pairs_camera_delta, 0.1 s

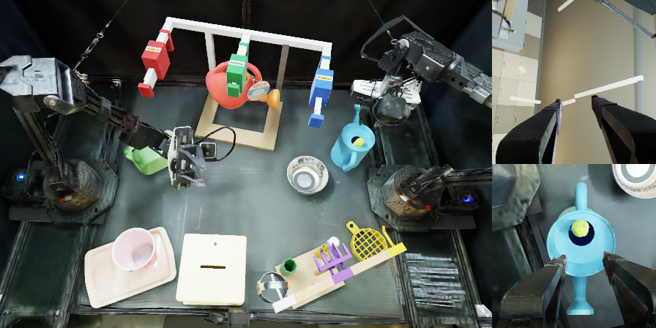R 321 -107 784, -8 65 75, -97 -23 9, 32. L -97 26 649, 64 38 -66, 13 -91 -40, 27. Camera 840, 2 -45 -89

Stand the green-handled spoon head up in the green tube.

R: position x=-5 y=+8 z=+10 rotation rx=-0.9 ry=-1.3 rz=-7.2 grip=+1 | L: rotation rx=+0.0 ry=+0.0 rz=+0.0 grip=+1
